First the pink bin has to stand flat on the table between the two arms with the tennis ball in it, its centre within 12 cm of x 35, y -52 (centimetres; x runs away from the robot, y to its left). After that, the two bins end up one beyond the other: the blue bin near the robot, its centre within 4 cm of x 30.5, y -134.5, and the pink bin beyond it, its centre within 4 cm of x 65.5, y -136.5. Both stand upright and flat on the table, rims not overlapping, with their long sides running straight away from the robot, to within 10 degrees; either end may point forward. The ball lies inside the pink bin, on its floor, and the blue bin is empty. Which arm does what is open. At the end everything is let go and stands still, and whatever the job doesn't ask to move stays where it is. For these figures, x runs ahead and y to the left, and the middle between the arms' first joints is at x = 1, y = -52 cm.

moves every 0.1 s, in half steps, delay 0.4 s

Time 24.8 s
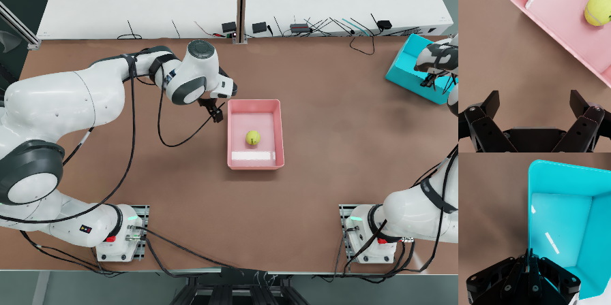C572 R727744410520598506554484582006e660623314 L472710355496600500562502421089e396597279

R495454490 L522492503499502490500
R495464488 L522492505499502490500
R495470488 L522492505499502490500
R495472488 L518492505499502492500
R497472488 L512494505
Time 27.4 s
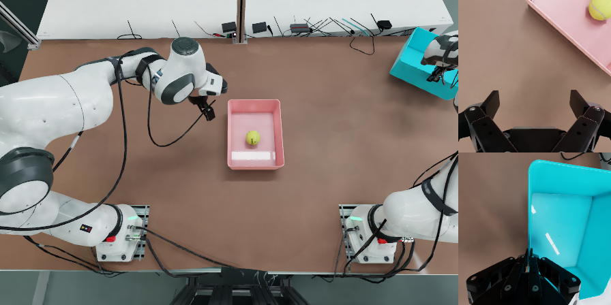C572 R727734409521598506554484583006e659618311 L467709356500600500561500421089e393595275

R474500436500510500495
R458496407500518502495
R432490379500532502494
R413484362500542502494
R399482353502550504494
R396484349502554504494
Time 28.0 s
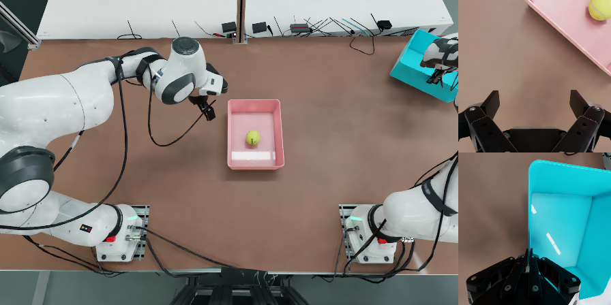C572 R727735406522597505556483581006e657616310 L468709356500600499561500421089e393595275

R399486351504556504494
R405488354504558504494
R413488358504558504495
R417488362504558504494
R423486365502558504494
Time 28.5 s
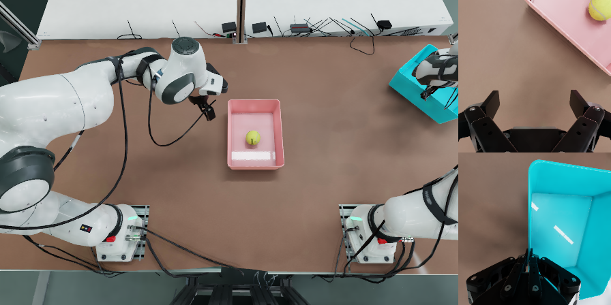C572 R714735384523597498578483560006e650605299 L468709356500600499561500421089e393595275

R427486365502558504495
R433484363500554504495
R437482362500548504494
R443482358500534504494
R447480356500520504495
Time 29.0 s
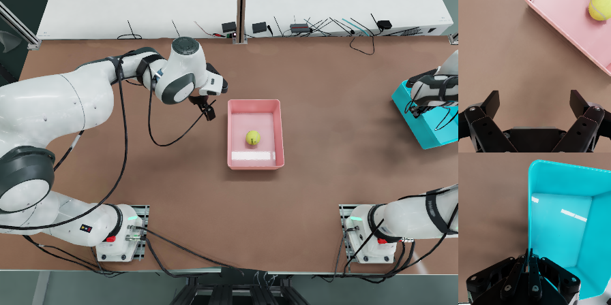C572 R700735361521597491595482525006e647596283 L468709356500600499561500421089e393595275

R453482363500510506494
R458484371502504506495
R470502400
R479518424
R489528455
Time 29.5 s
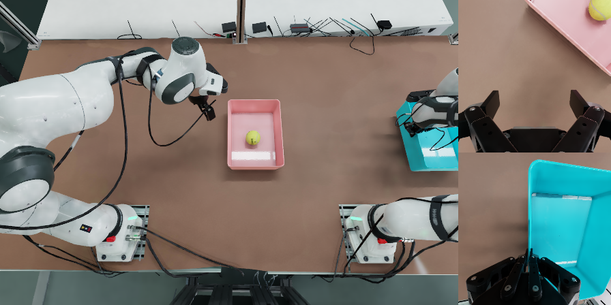C572 R691736339518597486598481500006e648591267 L468709356500600499561500421089e393595275

R495532478
R503528488
R509526493
R512522493
R512518493
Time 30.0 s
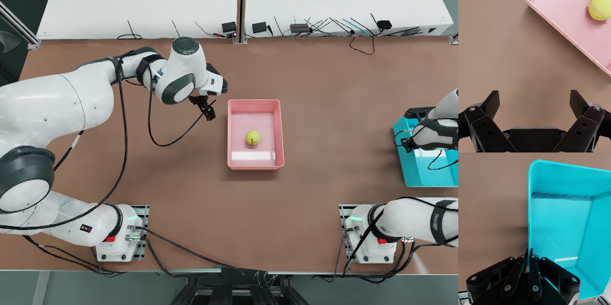C572 R685739324515598487599484499006e649590254 L468709356500600499561500421089e393595275

R512512493
R512506493
R512504493
R512504493
R512504493
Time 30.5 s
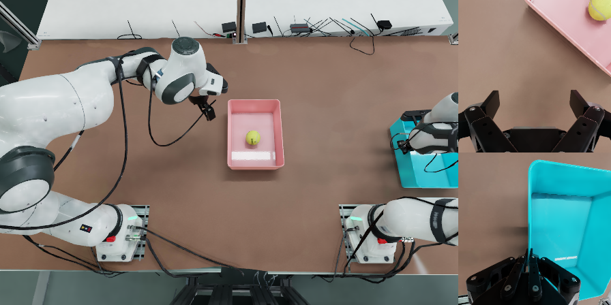C572 R684743324515598487599485499006e649590257 L468709356500600499561500421089e393595275

R510502497
R506500500
R502500504
R500498504
R500498504
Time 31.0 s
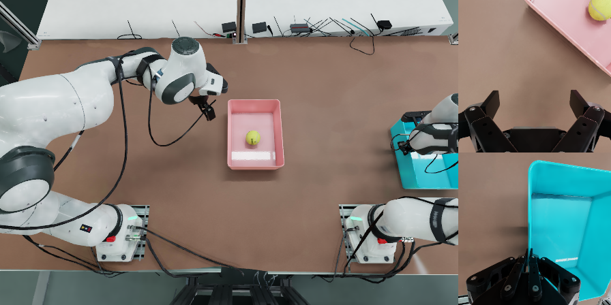C572 R686743322515598487599484498006e649590258 L468709356500600499561500421089e393595275

hold
hold
hold
hold
hold
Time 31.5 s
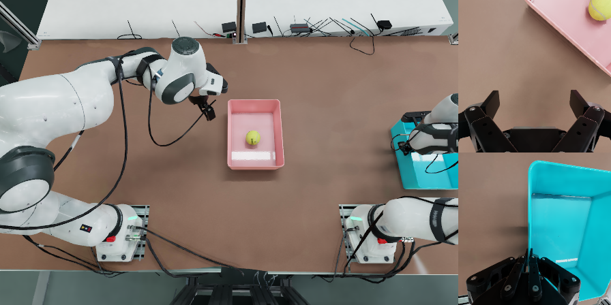C572 R686744323516598486599484499006e649590259 L468709356500600499561500421089e393595275

R500498498498500500539
R500498498498500500539
R498486498498500500539
R494478496498500500525
R487452491498500500512
R481426491
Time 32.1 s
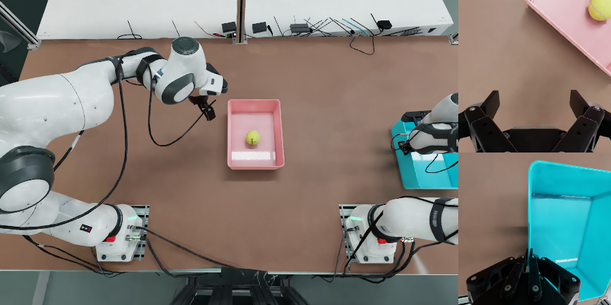C572 R686743323516598487599484499013e649590258 L468709356500600499561500421089e393595275

R462392492
R444368492506502504500
R406376498509504511500
R372394502513504515500
R333434507515502519500
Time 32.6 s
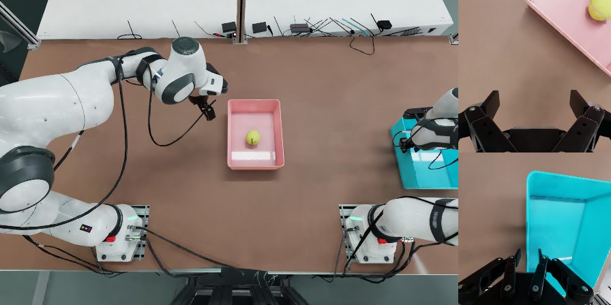C572 R687738324518597484598481500045e648590254 L468709356500600499561500421089e393595275

R305470509515502521500
R291496508515502523500
R287508506513502523500
R291510510515502523500
R293508515515502523500
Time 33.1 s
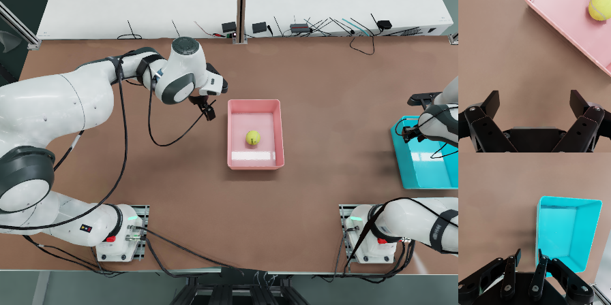C572 R672717328516598490599484499045e647592233 L468709356500600499561500421089e393595275

R297506515515502523500
R299508515515502523500
R300512517515504523500
R302516517513504523500
R304518519511504521500
